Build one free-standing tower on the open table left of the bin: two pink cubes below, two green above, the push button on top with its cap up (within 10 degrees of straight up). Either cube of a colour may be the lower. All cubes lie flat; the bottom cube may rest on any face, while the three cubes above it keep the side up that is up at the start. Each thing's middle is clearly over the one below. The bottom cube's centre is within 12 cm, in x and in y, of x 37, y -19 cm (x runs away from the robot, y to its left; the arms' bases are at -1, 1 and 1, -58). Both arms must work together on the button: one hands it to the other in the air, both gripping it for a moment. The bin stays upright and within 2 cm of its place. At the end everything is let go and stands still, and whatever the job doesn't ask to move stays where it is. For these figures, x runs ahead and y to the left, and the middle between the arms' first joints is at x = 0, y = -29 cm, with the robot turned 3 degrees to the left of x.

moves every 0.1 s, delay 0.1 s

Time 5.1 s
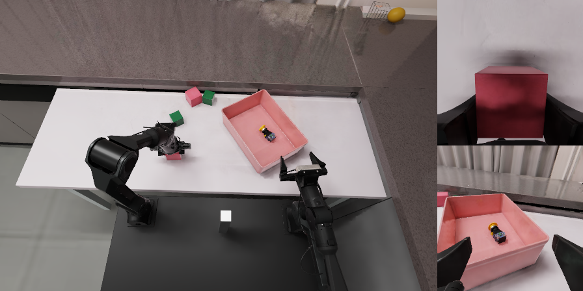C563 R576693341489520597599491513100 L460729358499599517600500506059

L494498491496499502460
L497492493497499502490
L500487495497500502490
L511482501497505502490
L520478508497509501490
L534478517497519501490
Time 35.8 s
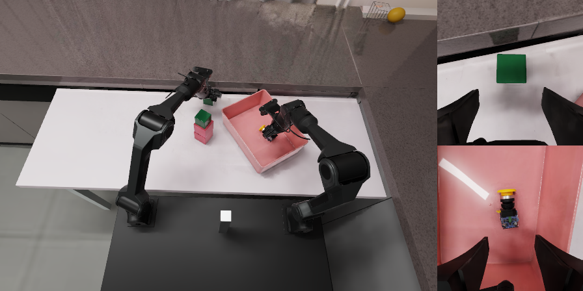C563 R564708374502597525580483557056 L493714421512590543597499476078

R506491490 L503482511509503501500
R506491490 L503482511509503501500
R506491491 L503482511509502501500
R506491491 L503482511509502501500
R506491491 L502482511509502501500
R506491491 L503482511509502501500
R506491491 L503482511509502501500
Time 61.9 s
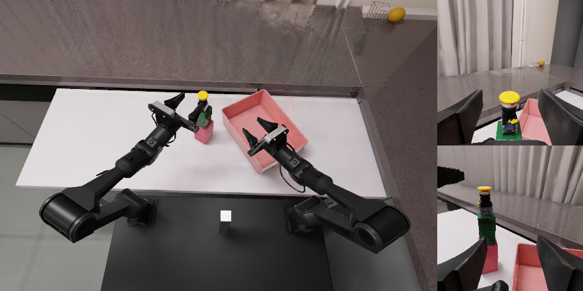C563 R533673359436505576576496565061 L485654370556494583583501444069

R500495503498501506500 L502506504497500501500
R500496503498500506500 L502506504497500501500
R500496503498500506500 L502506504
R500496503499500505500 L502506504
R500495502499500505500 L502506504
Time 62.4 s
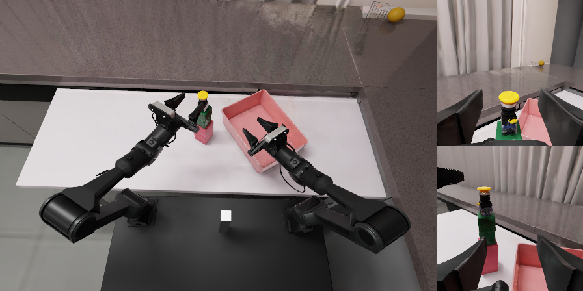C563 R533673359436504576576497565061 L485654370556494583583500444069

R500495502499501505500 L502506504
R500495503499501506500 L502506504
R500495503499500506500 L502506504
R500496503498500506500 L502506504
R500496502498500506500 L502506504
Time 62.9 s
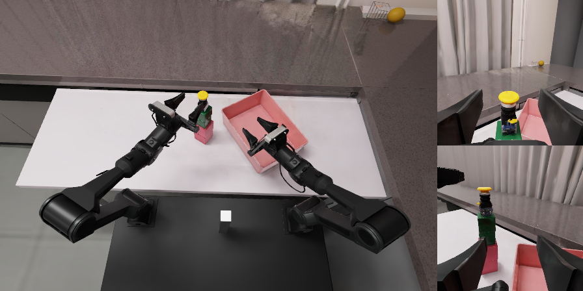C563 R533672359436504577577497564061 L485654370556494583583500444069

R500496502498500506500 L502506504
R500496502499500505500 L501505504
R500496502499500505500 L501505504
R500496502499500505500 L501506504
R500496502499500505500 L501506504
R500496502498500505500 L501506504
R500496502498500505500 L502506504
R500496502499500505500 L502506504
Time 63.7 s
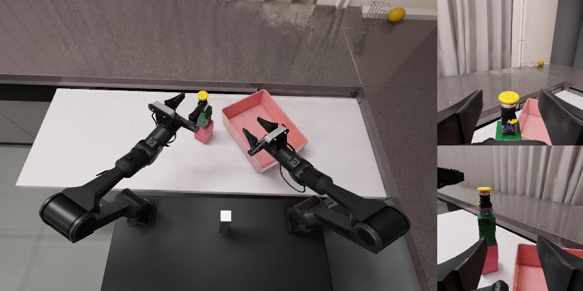C563 R533673359436504576576498565061 L485654370556494583583500444069

R500496502499500504500 L502506504
R500496502499500504500 L501506504
R499496502499500504500 L501506504498499502500
R499496502499501504500 L501506504
R500496502499501504500 L501506504497499502500
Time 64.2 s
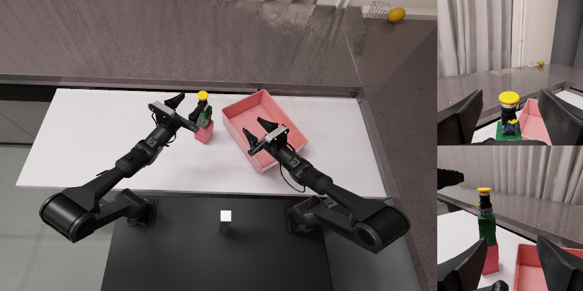C563 R533672359436504576576498564061 L485654370556494583583500444069

done
